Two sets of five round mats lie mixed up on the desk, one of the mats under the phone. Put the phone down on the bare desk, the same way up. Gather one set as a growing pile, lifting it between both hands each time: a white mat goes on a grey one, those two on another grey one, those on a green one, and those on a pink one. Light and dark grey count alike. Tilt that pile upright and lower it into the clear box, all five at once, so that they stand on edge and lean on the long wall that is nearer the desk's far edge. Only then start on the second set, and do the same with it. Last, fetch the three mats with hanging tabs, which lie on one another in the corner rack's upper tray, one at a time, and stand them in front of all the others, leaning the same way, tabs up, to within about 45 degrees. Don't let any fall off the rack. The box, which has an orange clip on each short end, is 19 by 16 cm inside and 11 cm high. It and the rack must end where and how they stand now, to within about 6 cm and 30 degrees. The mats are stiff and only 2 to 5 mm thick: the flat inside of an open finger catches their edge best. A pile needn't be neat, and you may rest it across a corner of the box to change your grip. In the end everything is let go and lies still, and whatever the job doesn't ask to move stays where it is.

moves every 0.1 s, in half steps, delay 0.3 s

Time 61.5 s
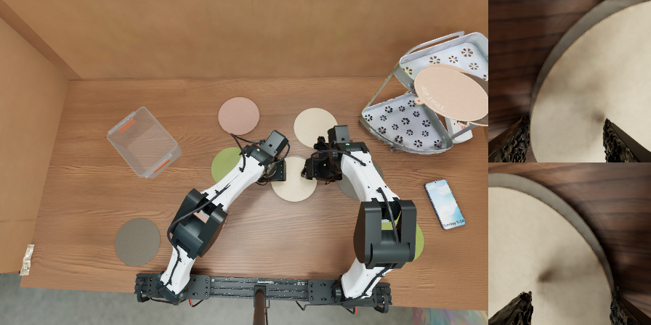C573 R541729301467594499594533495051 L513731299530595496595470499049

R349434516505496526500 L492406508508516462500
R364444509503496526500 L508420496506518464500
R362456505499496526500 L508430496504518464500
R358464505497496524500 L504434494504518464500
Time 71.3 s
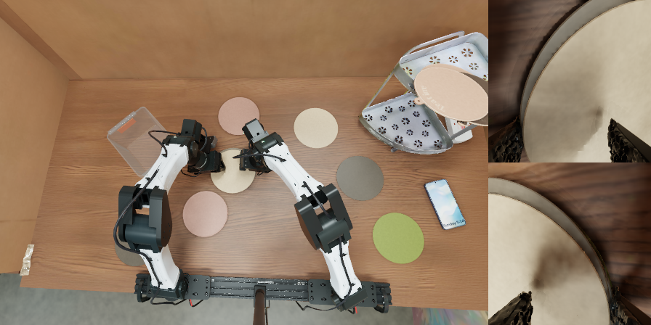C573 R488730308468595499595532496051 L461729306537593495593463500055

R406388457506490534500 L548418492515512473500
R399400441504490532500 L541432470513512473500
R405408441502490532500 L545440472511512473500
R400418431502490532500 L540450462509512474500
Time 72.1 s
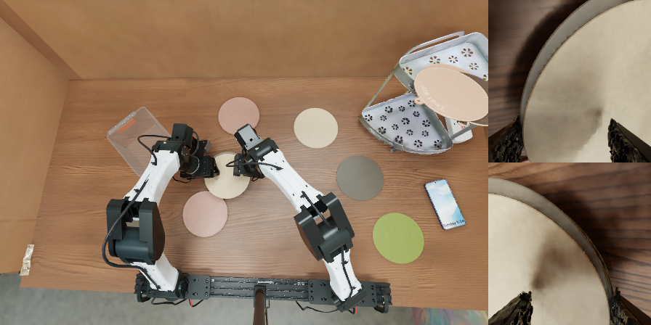C573 R482726300468595500595532496051 L455725298537593496593463500055

R398414429502490534500 L538452466513512473500
R394414423502490534500 L534454464513512473500
R392414415502492534500 L532458454513512473500
R400414425500490534500 L538456464513512471500
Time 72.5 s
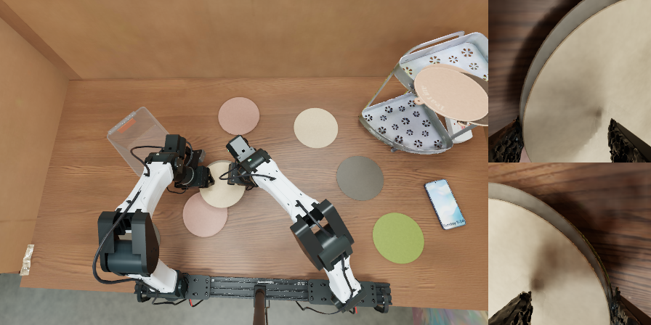C573 R478726294469595501595531495051 L451725291536593497593464499055

R396412419500492534500 L534458460513512471500
R394412415500492536500 L530460454513512471500
R400412425500490536500 L536460462513510471500
R400412419500490536500 L532462462513510471500
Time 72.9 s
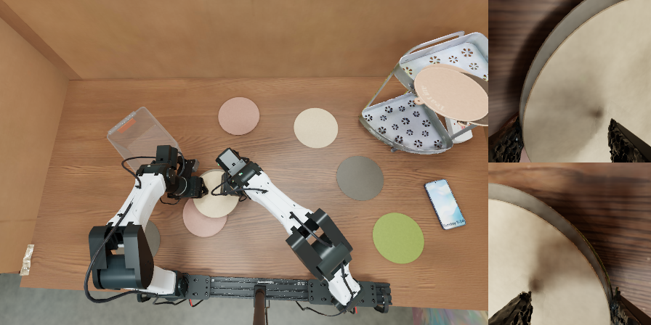C573 R474726288469595501595531495051 L447725285536593497593464499055

R409412435500490536500 L541462474512510469500
R402412423500490536500 L532464462510508469500
R398412415500488536500 L528466455511508471500
R406412427498488536500 L536466466511508471500
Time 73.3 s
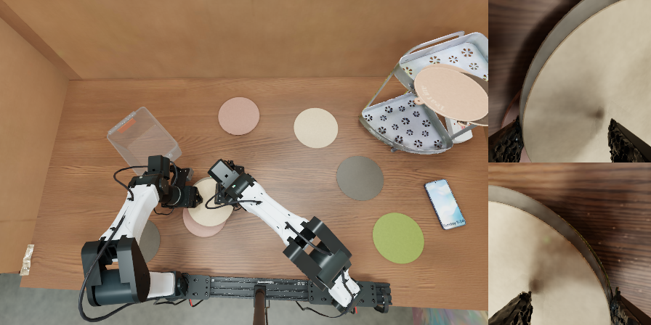C573 R468726279469595502595531495051 L441725276535594498594465499055

R415418438498488534500 L543470480511508471500
R419424450498488536500 L548474492510506469500
R422438454498486534500 L550482495508504470500
R426450458498486532500 L554490503508504470500
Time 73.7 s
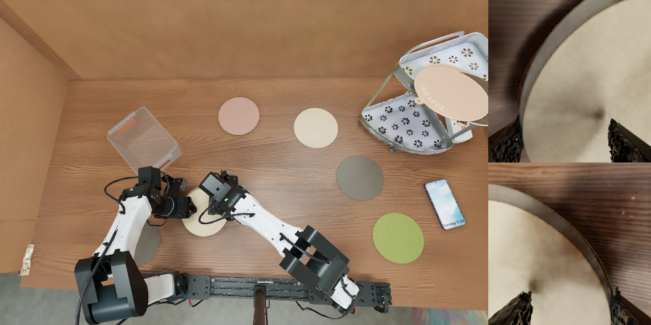C573 R465726273469595501595531495051 L438725270534594497594466500055

R440458467497490526500 L544496508509504476500
R454466470497490522500 L532502504507506484500
R470472471497492516500 L518500503505506488500
R483476475497494512500 L506496506504506494500
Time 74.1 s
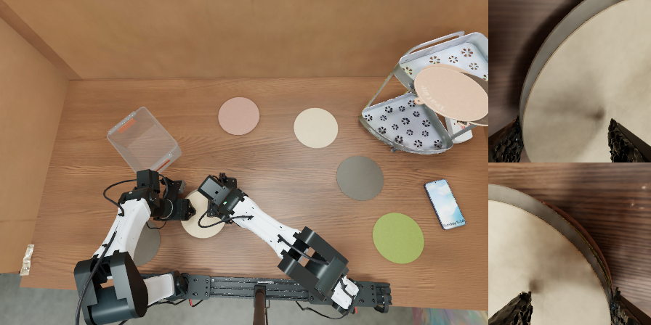C573 R464727272469595503595531496051 L437727269534594499594466500055

R491476478499494510500 L498494508506504498500
R497478482498496506500 L493494510506504502500
R501476486500496506500 L487492513506502504500
R505472488500496504500 L484488509504502504500
